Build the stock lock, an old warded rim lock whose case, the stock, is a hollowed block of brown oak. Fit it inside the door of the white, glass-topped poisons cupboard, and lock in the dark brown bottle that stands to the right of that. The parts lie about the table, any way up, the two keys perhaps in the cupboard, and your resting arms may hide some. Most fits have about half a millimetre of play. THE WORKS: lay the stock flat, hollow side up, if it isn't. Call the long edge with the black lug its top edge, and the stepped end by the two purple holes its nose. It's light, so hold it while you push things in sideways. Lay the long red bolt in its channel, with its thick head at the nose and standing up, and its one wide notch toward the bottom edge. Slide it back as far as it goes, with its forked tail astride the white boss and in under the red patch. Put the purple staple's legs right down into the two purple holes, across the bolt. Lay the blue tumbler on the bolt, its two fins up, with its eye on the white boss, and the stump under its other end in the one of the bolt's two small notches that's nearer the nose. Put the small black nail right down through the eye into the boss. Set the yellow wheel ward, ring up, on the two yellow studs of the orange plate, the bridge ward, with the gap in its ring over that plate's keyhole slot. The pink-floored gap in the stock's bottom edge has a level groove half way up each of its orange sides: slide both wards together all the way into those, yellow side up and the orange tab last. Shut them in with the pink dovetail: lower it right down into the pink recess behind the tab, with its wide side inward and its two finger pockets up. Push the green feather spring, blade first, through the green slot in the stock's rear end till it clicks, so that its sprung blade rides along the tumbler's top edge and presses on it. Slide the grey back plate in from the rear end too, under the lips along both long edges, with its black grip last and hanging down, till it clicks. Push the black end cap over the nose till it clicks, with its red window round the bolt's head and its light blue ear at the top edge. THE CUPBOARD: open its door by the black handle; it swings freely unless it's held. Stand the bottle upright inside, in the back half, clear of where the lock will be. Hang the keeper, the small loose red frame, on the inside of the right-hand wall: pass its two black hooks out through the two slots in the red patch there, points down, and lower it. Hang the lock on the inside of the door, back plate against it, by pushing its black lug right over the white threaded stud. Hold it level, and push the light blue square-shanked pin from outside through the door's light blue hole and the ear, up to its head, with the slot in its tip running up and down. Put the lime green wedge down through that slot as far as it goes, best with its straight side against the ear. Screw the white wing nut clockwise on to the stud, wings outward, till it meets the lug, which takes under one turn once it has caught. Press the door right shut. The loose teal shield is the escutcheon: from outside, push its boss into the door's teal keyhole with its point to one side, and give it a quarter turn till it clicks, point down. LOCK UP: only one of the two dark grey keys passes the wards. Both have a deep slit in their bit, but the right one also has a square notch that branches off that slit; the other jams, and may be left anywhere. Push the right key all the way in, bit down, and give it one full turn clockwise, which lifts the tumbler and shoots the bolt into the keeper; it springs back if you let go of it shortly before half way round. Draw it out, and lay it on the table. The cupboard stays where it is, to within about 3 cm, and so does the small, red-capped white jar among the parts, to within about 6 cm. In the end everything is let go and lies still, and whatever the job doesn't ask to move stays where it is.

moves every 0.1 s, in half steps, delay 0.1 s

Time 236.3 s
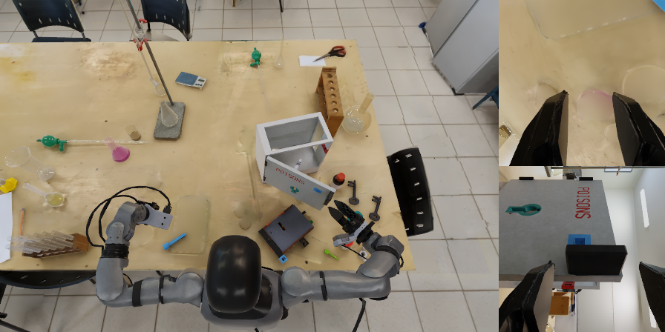C564 R562700313434500575499400500065e572670257 L415721313504596528466527410033e412677253

hold
hold
hold
R531528522497510482460
R563556544494520466460
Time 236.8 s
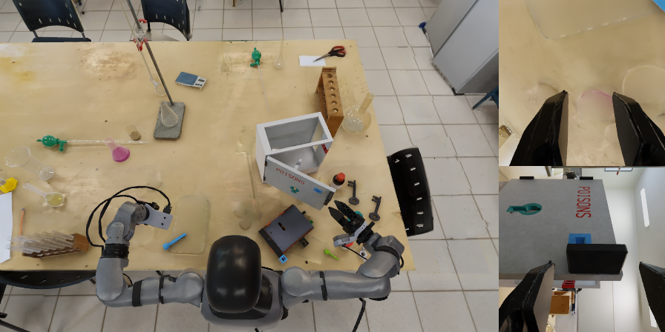C564 R563701313434501575498400500058e572671258 L415721313504596528466527410033e412677253

R568580570491522452460
R559584581493518448467
R529588586497508446479
R513590585499502444500
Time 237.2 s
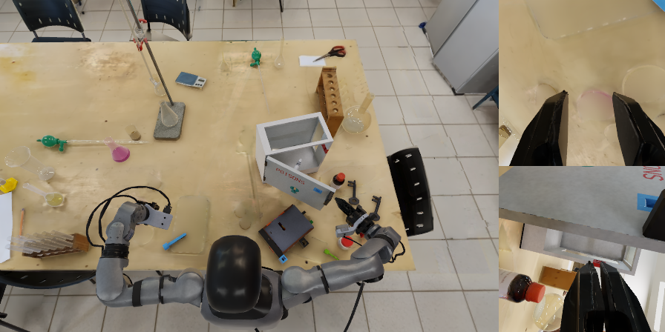C564 R571716325444522580473404508002e571676268 L415721313504596528466527410033e412677253

R484580561501490450500
R462570542501482458500
R453538487503480476500
R445516449503480490500
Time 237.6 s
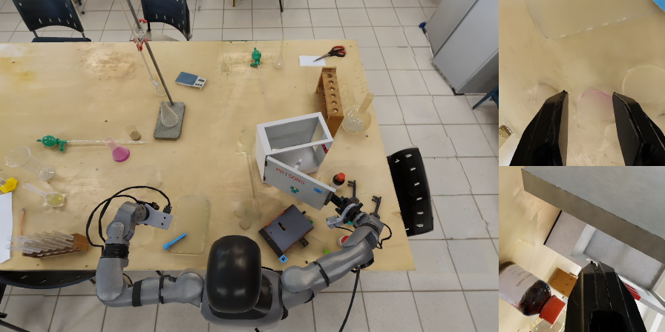C564 R568730333447538576448415506000e569681275 L415721313504596528466527410033e412677253

R443502421504476502500
R431508416500468506500
R427504418500464508500
R427502420503464510500
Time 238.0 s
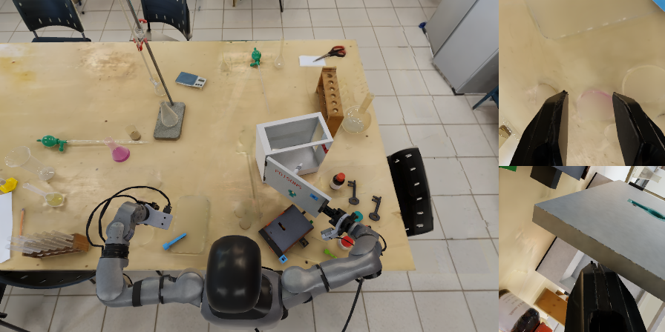C564 R559731321437536569448415497000e571676268 L415721313504596528466527410033e412677253

R419500425503462510500
R415500427501462510500e505498476
R412500433499462510500
R404496444501458512500
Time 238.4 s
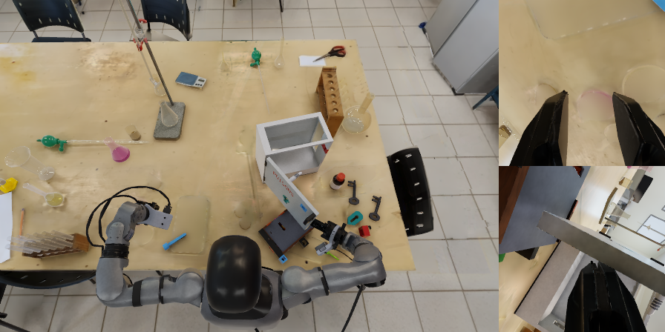C564 R547731308423533554454412487000e572675264 L415721313504596528466527410033e412677253

R399494454503458512500
R397496452501458512500
R393496460499458512500
R394496464499458512500
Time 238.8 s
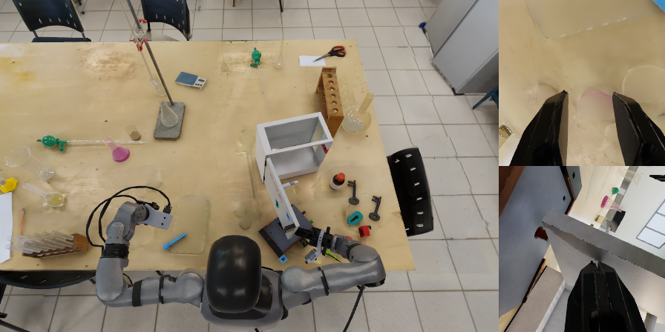C564 R531731300410527535464409478000e572676265 L415721313504596528466527410033e412677253

R394496472499458512500
R395494478499458512500
R395492488497458510500
R395492494497460510500
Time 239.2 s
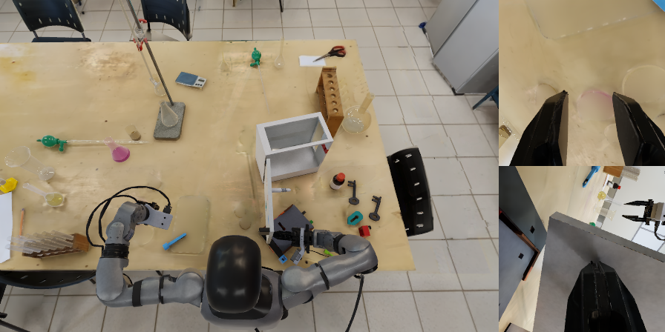C564 R513731296403522511476407472000e569679274 L415721313504596528466527410033e412677253

R400494506494462508500
R403494516496464508500
R437494516498478506500
R471492510500490504500
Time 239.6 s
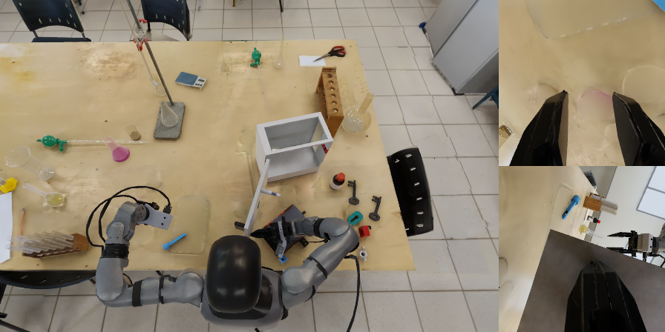C564 R496732296402517487488405471000e562684286 L415721313504596528466527410033e412677253

R494490506
R492490498
R492490498
R492490498
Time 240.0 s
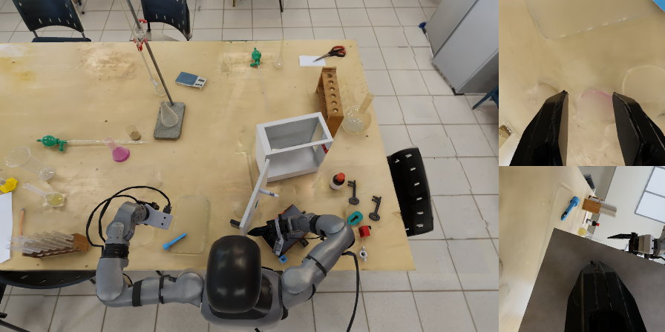C564 R495732297402517486488405471000e560685288 L415721313504596528466527410033e412677253

R492490498
R494492498
R496496498
hold
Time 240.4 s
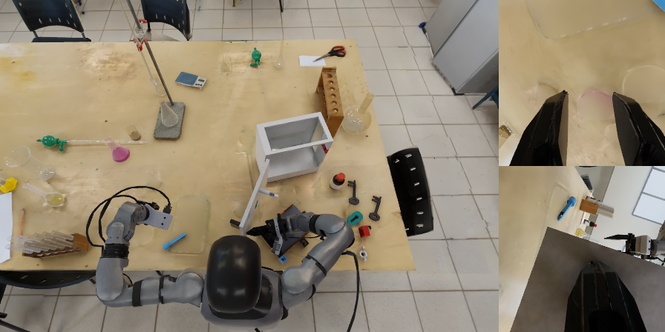C564 R494731297402516485489405470000e560685288 L415721313504596528466527410033e412677253

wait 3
R506500500500500500540
R512500497500500500540
R530496498496508504540
R548492499490516507540
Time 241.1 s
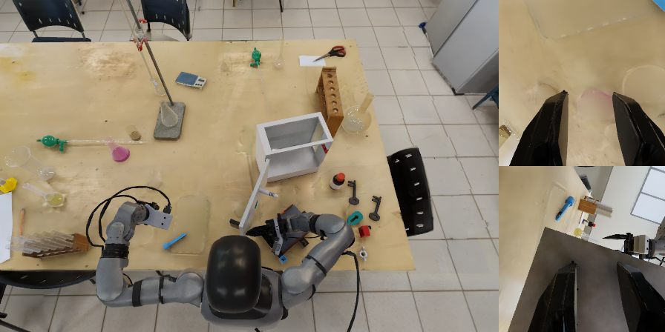C564 R494730297402515485490405470036e560684287 L415721313504596528466527410033e412677253

R557482515479534517526
R556474531470546528512
R557470545464556534500
R559472551464558536500
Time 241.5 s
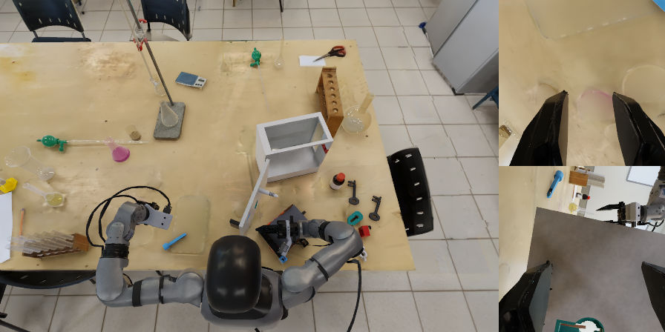C564 R503726300400502505497401483069e565684282 L415721313504596528466527410033e412677253

R565476552464560536500
R565478550464560538500
R569482550466560540500
R569484550466558540500
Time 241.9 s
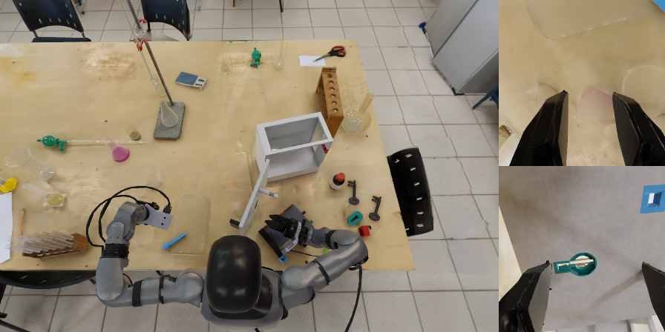C564 R513722309410485540517402502069e568686277 L415721313504596528466527410033e412677253

R571488548466556542500
R575492548469558544500e512516473
R577498545469558546500e510522473
R577496547473558548500
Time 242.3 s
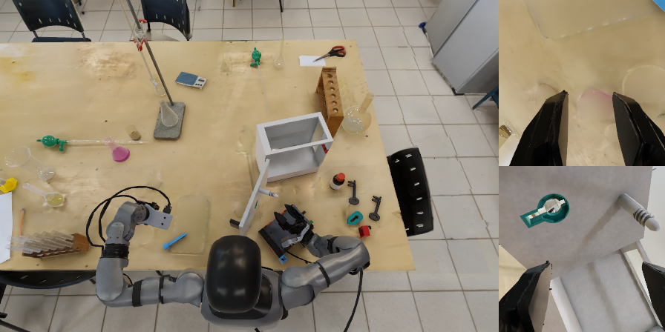C564 R525720317434476571544411511069e569689274 L415721313504596528466527410033e412677253

R575496548475556548500
R577508543475556550500
R579516541475554552500
R583520539475554552500e503528484
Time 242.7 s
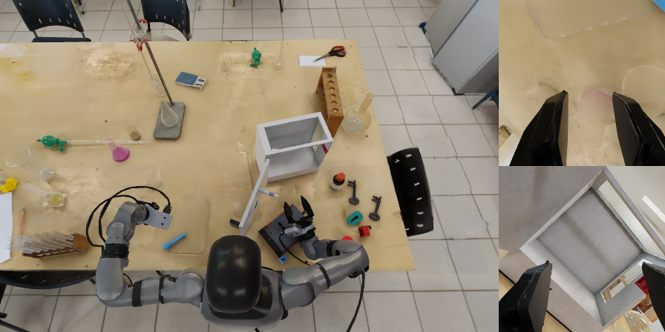C564 R537720326469474592570429504069e570692272 L415721313504596528466527410033e412677253

R588524539477556551500e503528480
R584524539479554551500
R583522545485554551500
R588532539483554551500
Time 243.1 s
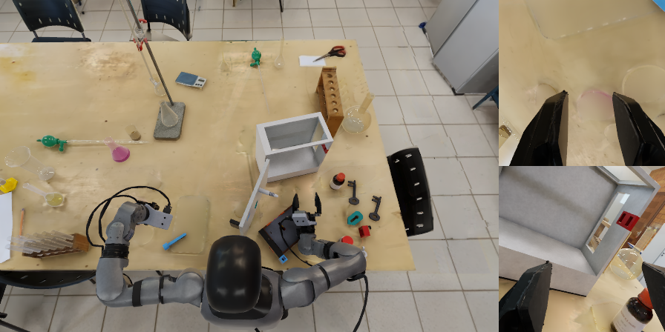C564 R550724333508484598588454486069e569696271 L415721313504596528466527410033e412677253

R592542537483556551500
R596544534483556551500
R594552532485556551500
R596556532485556551500
